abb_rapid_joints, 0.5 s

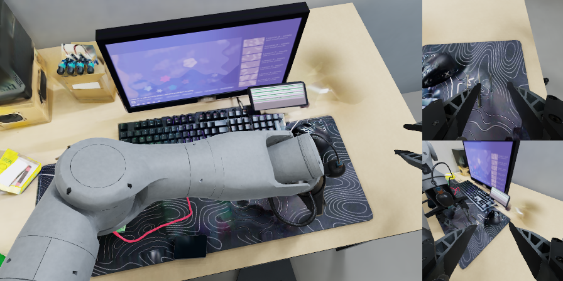R joints -63 21 16 -85 79 -28 56, 307 -472 196, 58 58 -57, 71 -70 0, 69. L joints 17 -106 18 -69 -78 45 -1, 277 -313 52, 0 -45 -89, -100 1 -1, 56. Camera 101 -23 806, 42 -8 -90, -19 -98 0
T_ROB_R: MoveAbsJ [-63.2,20.9,15.8,-84.9,79.4,-28.0,55.9], vmax, fine, tool0;
T_ROB_R: g_MoveTo 69.5;
T_ROB_L: MoveAbsJ [17.0,-106.3,18.2,-69.1,-77.8,44.8,-0.9], vmax, fine, tool0;
T_ROB_L: g_MoveTo 56.5;

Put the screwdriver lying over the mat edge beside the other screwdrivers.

T_ROB_R: g_MoveTo 70.1;
T_ROB_L: MoveAbsJ [12.5,-81.6,15.2,-96.1,-76.4,37.5,1.4], vmax, fine, tool0;
T_ROB_L: g_MoveTo 60.1;
